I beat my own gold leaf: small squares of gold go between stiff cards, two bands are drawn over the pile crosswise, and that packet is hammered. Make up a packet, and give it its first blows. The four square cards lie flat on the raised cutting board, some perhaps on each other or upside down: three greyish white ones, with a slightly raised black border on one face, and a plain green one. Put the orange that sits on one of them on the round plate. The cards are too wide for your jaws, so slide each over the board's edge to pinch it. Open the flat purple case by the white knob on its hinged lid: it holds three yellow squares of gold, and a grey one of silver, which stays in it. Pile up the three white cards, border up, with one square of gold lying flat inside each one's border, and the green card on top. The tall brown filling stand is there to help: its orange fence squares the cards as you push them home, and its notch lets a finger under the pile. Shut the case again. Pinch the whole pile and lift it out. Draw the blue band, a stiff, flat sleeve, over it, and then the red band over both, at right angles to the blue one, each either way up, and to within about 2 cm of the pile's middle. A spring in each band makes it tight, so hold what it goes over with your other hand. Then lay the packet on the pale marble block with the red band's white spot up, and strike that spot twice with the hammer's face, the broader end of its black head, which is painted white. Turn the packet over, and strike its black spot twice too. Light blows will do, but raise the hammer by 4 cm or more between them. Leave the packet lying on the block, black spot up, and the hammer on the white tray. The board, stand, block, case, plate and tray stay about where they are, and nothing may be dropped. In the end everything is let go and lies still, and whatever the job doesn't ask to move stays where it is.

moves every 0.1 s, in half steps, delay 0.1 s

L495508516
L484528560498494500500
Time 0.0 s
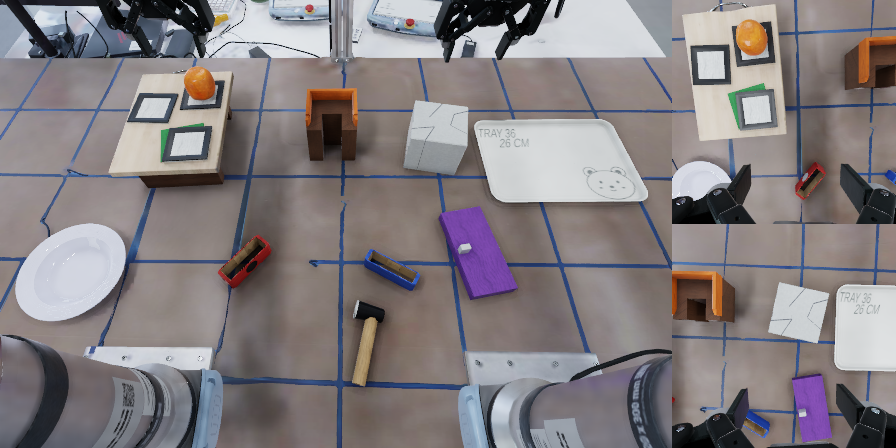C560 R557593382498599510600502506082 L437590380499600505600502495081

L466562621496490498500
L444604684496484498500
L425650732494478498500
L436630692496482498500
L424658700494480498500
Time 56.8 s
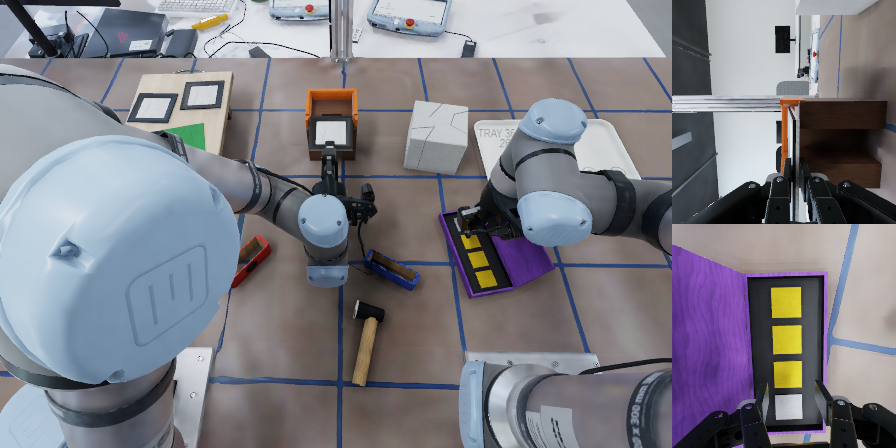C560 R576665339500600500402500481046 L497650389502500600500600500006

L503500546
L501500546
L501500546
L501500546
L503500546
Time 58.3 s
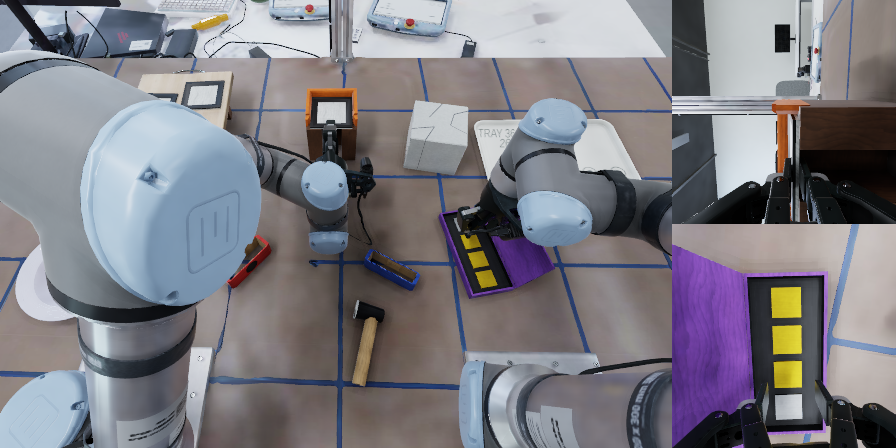C560 R576665339500600500402500481046 L498651406502500600500600500006

L500500506
hold
L500500502500500500518
L500500502500500500518
L500500502500500500518
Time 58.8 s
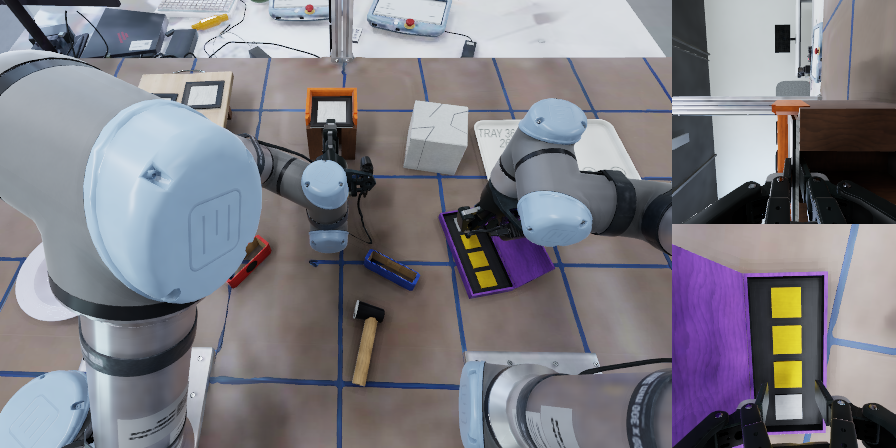C560 R576665339500600500402500481046 L498651407502500600500600500006

L500500502500500500518
L500500502500500500511
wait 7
L500500496
L500500494
L500502486
L499502478
L499500470
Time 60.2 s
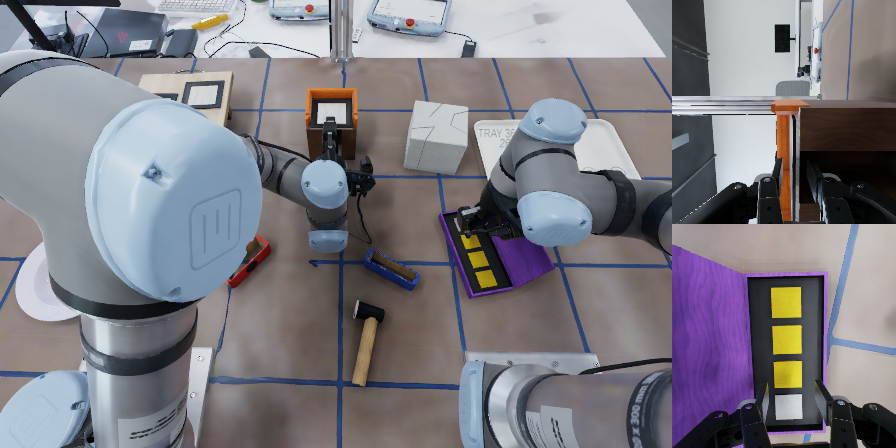C560 R576665339500600500402500481046 L498651407502500600500600500024

L499498468
L501496470
L501496476
L501494478
L501490478
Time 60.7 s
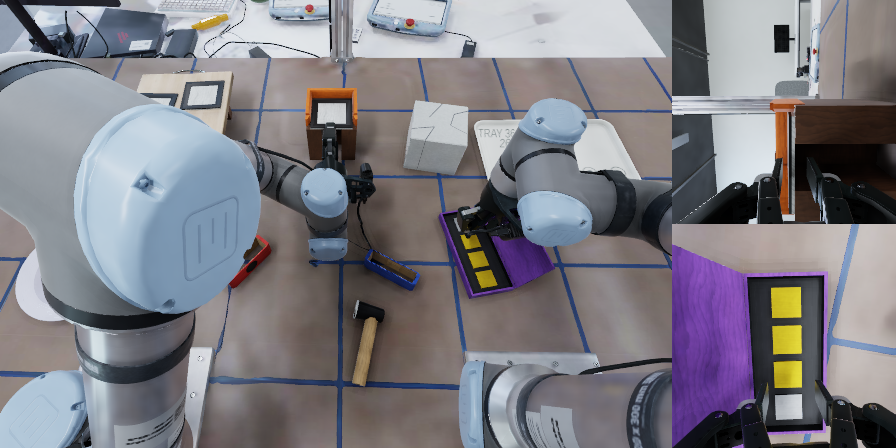C560 R576665339500600500402500481046 L497652403502500600500600499024

L501482478500500500538
L501476478500500500538
L501470480500500500538
L501464480500500500538
L501460482500500500528
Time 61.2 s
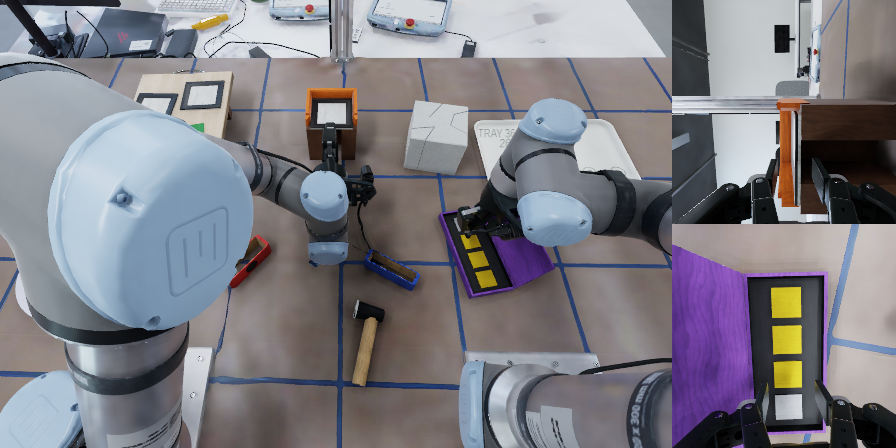C560 R576665339500600500402500481046 L497650400502501600500600499041

L501458484500500500514
L501458484
L500460486
L500466488
L500472490
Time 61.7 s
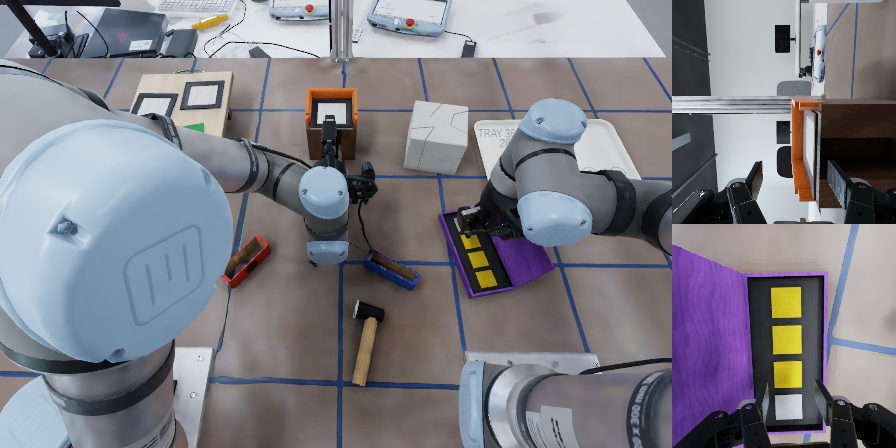C560 R576665339500600500402500481046 L497644398502501600500600499062

L500480492
L500488494
L500492496
L500494496
L500496496
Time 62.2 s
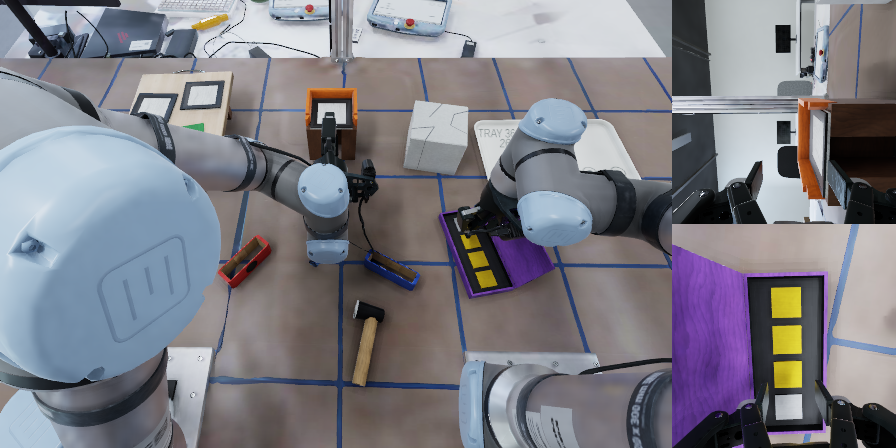C560 R576665339500600500402500481046 L497642397502501600500600499062

hold
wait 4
L496500504
L486500508496500494500
L470500515488498488500
L447500522481496477500
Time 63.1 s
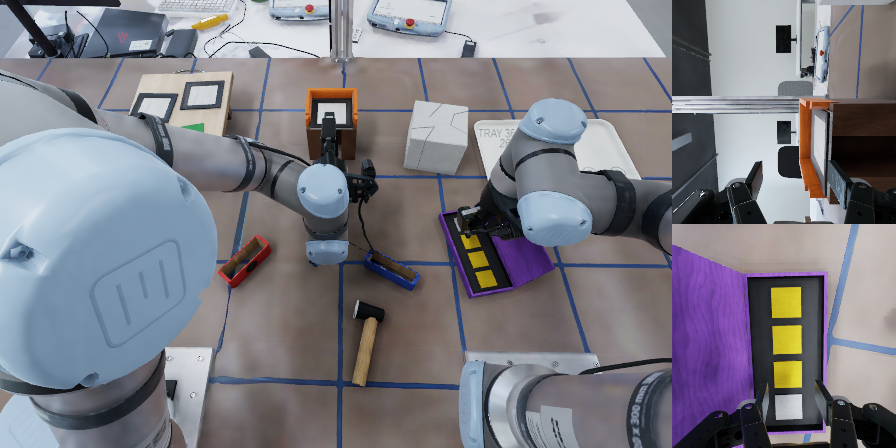C560 R576665339500600500402500481046 L497641397502501600501600499062

L427500526473492469500
L407496527467486461500
L389494522463482453500
L377492516460476447500
L368490506458472443500
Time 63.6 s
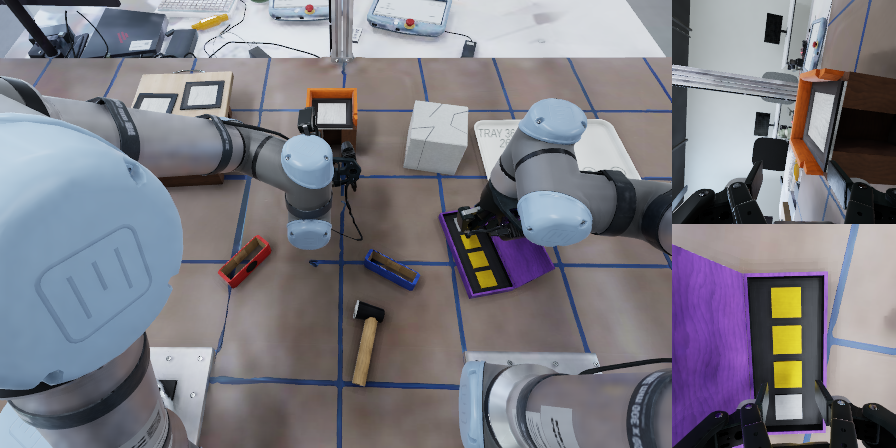C560 R576665339500600500402500481046 L486641400499515599517597485062

L366488494456468441500
L368486484458466443500
L377484474462466445500
L389482470466466451500
L409484469471470459500
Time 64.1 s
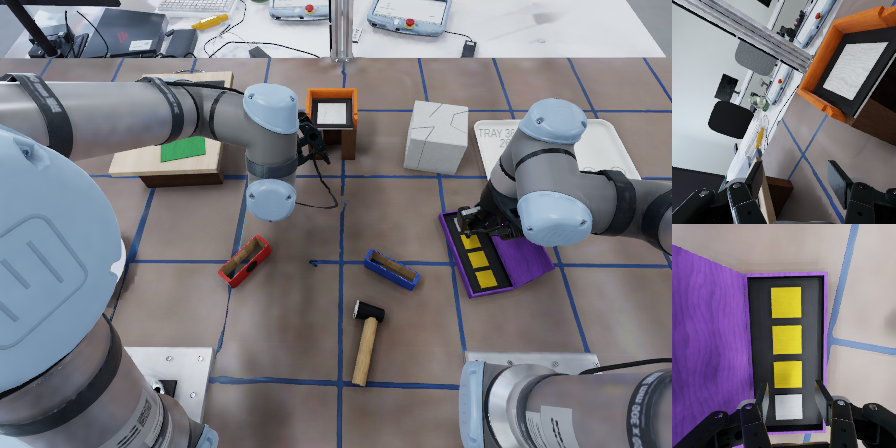C560 R576665339500600500402500481046 L467640399491538592548583471062

L433486476479476469500
L457490483487484480500
L474492491492490488500
L486496496496494494500
L492496500
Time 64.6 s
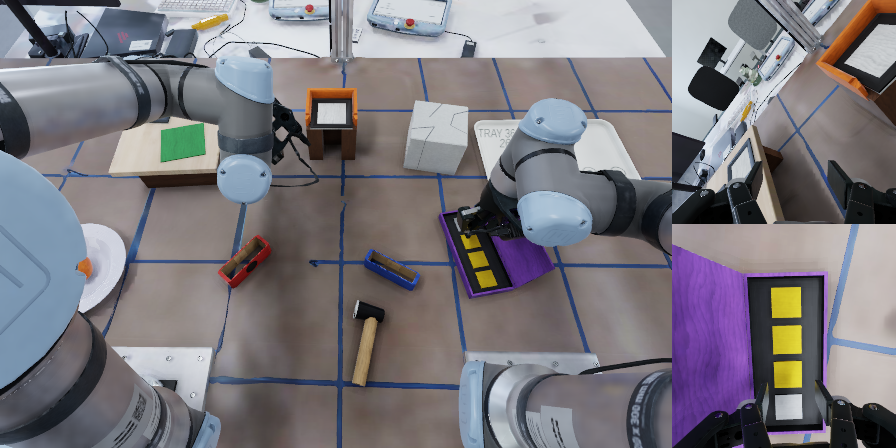C560 R576665339500600500402500481046 L457638395488549586563571469062

L496498500
hold
hold
hold
hold
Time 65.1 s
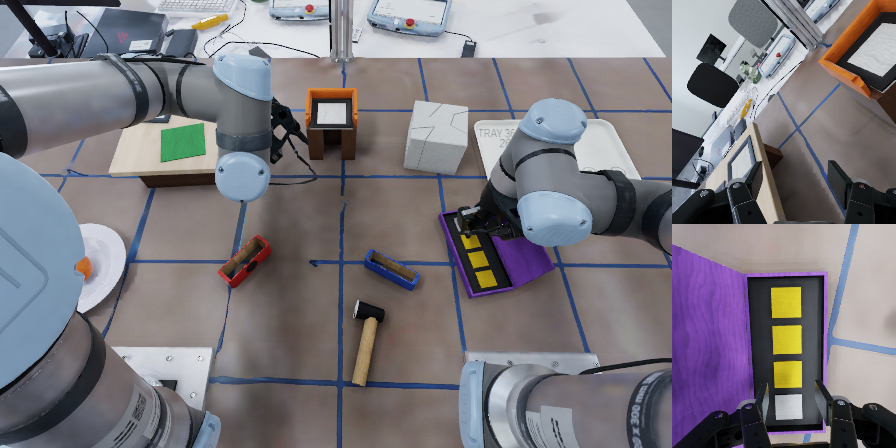C560 R576665339500600500402500481046 L456638395487549586564570469062

hold
L494502506498498496500
L475508517492492488500
L445518532483480475500
L410528547473468459500
L376536556466452445500
L346538557458438433500
L324536552454424423500
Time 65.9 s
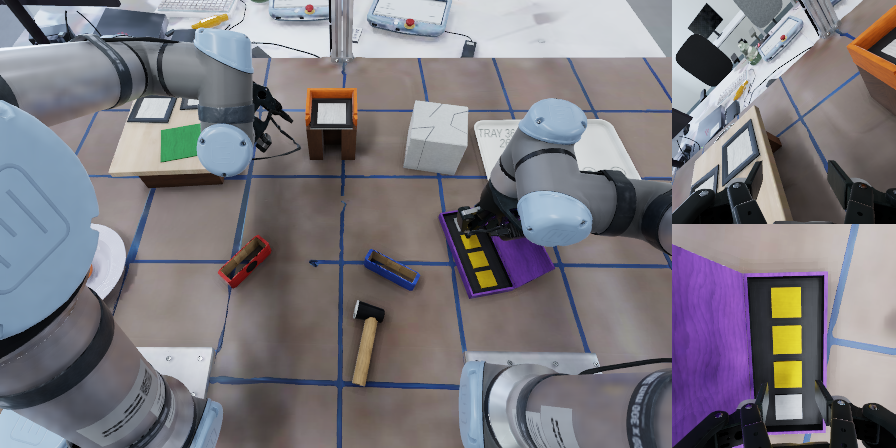C560 R576665339500600500402500481046 L447640401485559579577557472062

L315532540453416418500
L315524526455412417500
L330514513458414423500
L354508501466422433500
L390504496474440449500
